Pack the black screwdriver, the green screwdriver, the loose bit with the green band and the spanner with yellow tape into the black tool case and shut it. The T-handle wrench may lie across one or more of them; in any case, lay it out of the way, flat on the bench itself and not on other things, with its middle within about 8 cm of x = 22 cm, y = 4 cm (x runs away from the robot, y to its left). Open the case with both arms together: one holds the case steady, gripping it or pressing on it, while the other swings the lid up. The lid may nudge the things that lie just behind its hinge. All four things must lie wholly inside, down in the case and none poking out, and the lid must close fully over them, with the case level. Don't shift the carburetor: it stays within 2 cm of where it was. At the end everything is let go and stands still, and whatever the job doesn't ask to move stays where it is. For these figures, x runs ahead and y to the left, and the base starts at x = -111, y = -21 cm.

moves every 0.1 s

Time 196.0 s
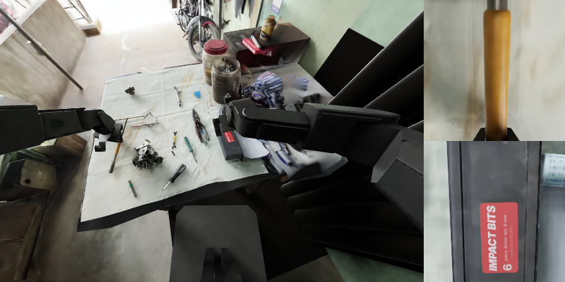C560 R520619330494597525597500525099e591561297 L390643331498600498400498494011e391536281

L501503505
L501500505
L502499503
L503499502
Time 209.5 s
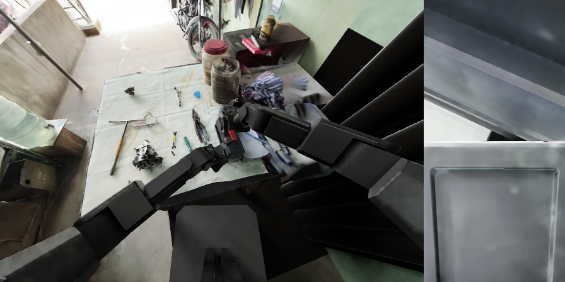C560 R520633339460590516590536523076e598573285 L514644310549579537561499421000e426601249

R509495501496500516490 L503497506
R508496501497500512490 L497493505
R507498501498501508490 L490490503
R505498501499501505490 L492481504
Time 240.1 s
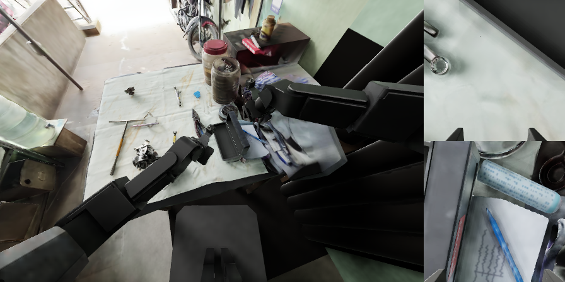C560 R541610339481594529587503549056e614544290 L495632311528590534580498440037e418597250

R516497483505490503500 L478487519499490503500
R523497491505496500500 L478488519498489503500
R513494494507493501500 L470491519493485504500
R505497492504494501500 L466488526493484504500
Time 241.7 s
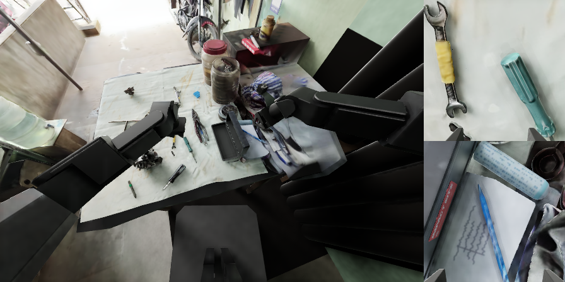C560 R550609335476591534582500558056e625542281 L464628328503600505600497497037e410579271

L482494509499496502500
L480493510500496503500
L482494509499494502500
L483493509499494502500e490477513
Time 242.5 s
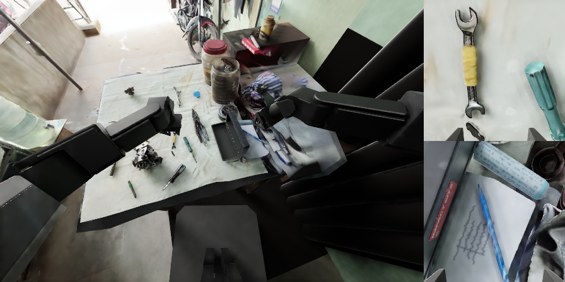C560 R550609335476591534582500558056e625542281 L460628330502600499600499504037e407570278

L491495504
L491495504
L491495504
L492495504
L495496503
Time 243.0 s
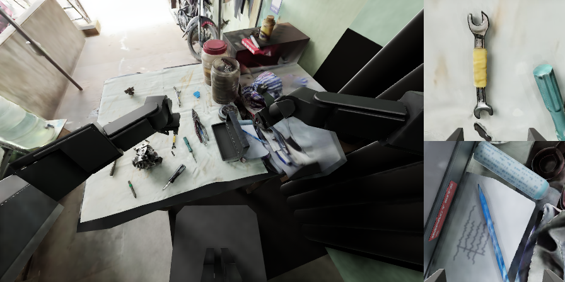C560 R550609335476591534582500558056e625542281 L458627331501600500600499505037e406570278

L498498501
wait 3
L496512502
L493524504500501500500
L493523499
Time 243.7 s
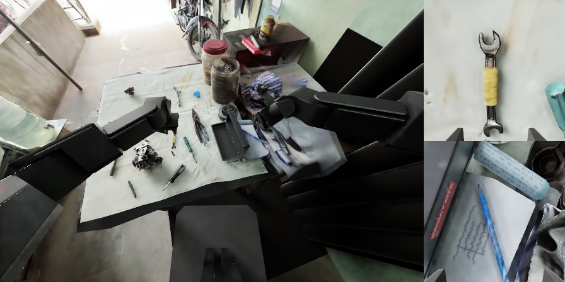C560 R550609335476591534582500558056e625542281 L454631334499600502600501505037e406570278

L497524494e501498502
L502522496499501499500e502496505
L496518500500502503500
L495512501
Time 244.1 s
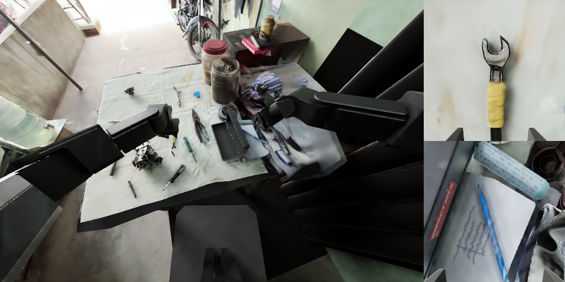C560 R550609335476591534582500558056e625542281 L454638333500600501600500505037e407570278

L499511499
L503512497
L505512496e504500503
L505513494e504499503
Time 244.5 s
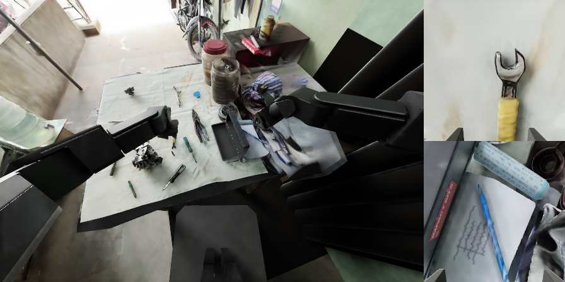C560 R550609335476591534582500558056e625542281 L452641334501600501600499506037e407570278

L504511496
L505506502
L505505500
L507504499
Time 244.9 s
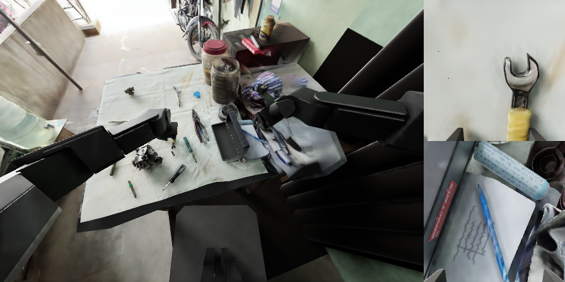C560 R550609335476591534582500558056e625542281 L451644333498600501600502506037e407570278

L509502498
L509502498
L510502498
L509502498
L509502498
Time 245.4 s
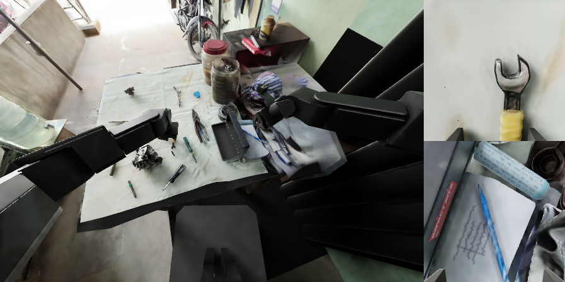C560 R550609335476591534582500558056e625542281 L452644334499600501600501506037e408570279

L505501498
L503501498
L501500498
L501501498
L501500498
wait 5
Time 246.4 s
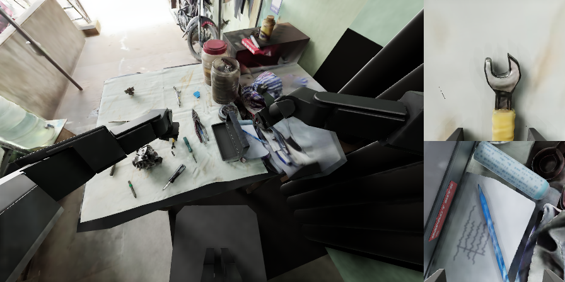C560 R550609335476591534582500558056e625542281 L452645333499600501600501505037e408570279

L500500500500501500463
L500500500500500500463
L499500500500500500477
L499500500500500500490
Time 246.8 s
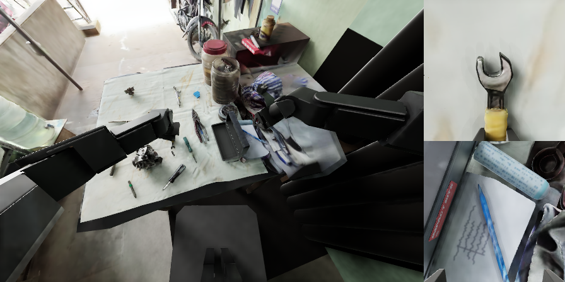C560 R550609335476591534582500558056e625542281 L453645333500600501600500504011e408570279

L499500500500500500490
L499500500500500500490
L499484500
L500469499
L520459500502500496490
L534454503504498493490
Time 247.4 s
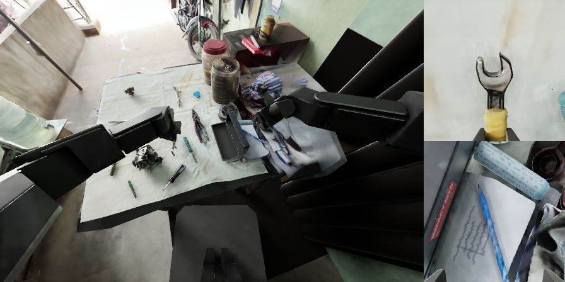C560 R550609335476591534582500558056e625542281 L458638330502600497600498507011e408569280

L542468501504498492490
L542481501504499492490e512500510
L547489499503499491490e518504510
L531489501503500495490
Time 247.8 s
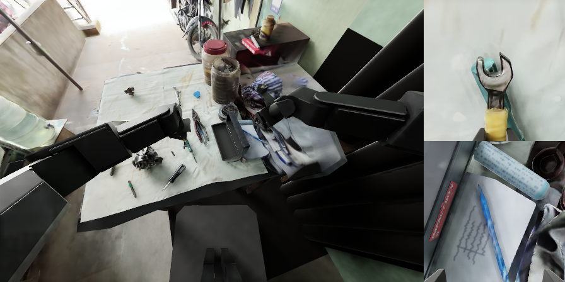C560 R550609335476591534582500558056e625542281 L471634328511599499599489512011e412571282

L531490500503500495490
L535492498503498493490
L545493493502498491490
L535493494501499493490
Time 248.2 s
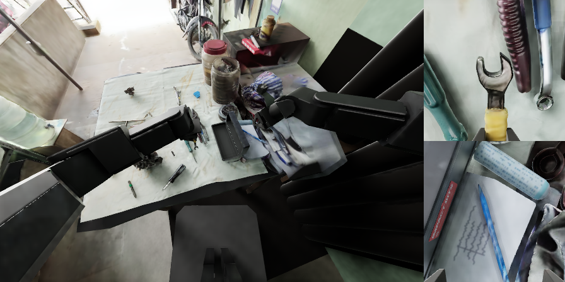C560 R550609335476591534582500558056e625542281 L484633326517598502597482515011e418575282

L532492496502499494490
L533492498502497493490
L543493493502498491490
L534493494501499493490
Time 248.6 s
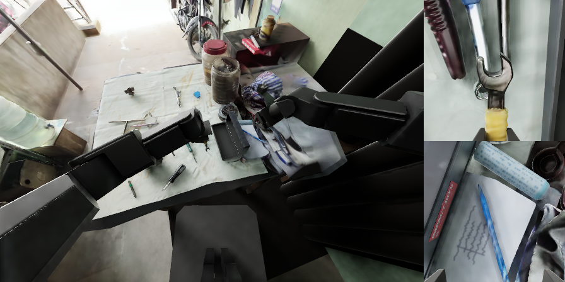C560 R550609335476591534582500558056e625542281 L494633324524597504595476518011e425580281

L531492495502499494490
L532492498503497494490
L543493493502498492490
L533493495501499493490
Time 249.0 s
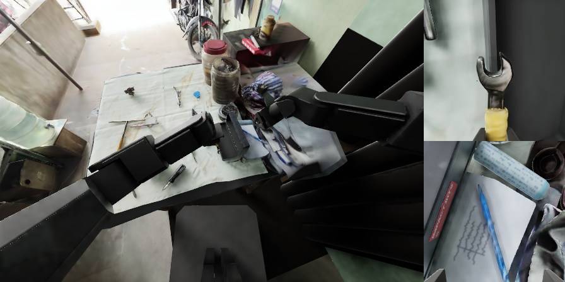C560 R550609335476591534582500558056e625542281 L509633320532595506592468520011e434586279

L525501500501499495490
L520508504502498497490
L522512500500498497490
L516514501
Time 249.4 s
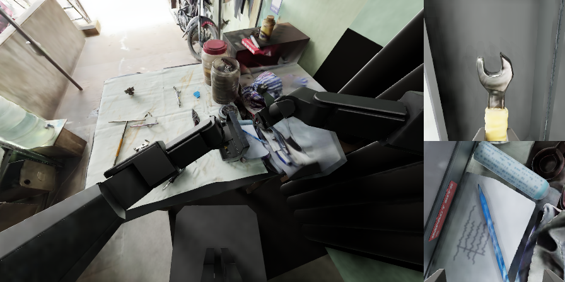C560 R550609335476591534582500558056e625542281 L518636319536593508590463521011e441590277

L507512506
L504511507
L504508506
L505505504
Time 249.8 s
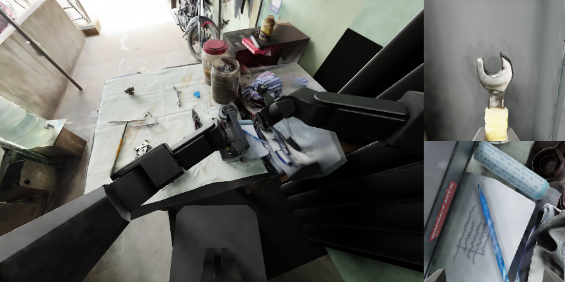C560 R550609335476591534582500558056e625542281 L520641320536593508590463521011e444592276

L504503505
L506502505
L506503505
L506503505
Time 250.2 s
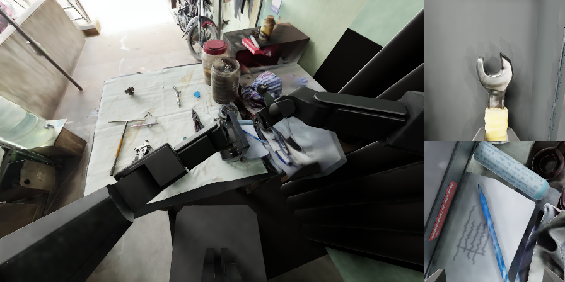C560 R550609335476591534582500558056e625542281 L522643321536593508590463521011e446592276

L503502505
L501500504
L499500503
L499500503
L499500503
L499500503
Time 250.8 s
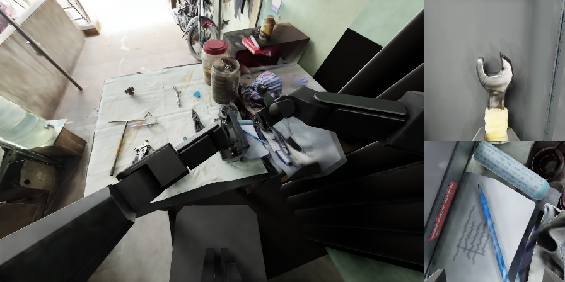C560 R550609335476591534582500558056e625542281 L523643322537593508590463522011e447593276

L499500503
L499500502
L499500502
L498500502
L498499502501500500514
L498499502501499501510
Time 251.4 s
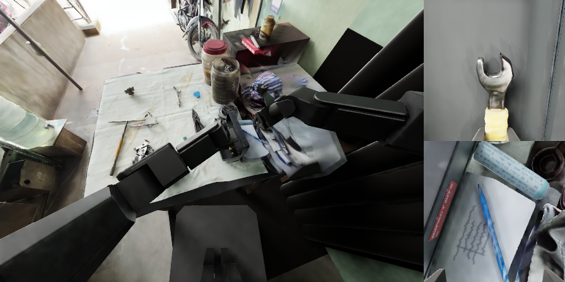C560 R550609335476591534582500558056e625542281 L523643322537592508590462521015e447593276

L498499501500499501508
L497500501
L497500501
L498500501
L492486499
